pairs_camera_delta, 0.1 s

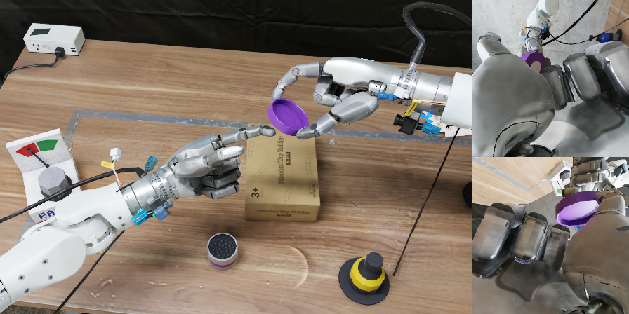R 90 -61 733, -72 59 35, 45 79 -41, 61, tips -49 -131 234, -47 -206 235, -13 -144 130, 6 -146 130, 25 -150 123. L 30 -12 717, 84 -3 -55, 52 -27 81, 86, tips -48 116 237, -48 216 235, -12 143 138, 9 144 134, 28 149 125. Camera 849, 0 -60 -80

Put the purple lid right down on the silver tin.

R: position x=+0 y=-1 z=-35 rotation rx=+0.3 ry=-4.7 rz=-0.3 grip=-43 thumb thumb_x=+0 thumb_y=+0 thumb_z=+0 | L: position x=+13 y=-15 z=-19 rotation rx=-10.3 ry=+6.9 rz=-6.0 grip=+2 thumb thumb_x=+0 thumb_y=+0 thumb_z=+0 index index_x=+0 index_y=+0 index_z=+0 ring ring_x=+0 ring_y=+0 ring_z=+0
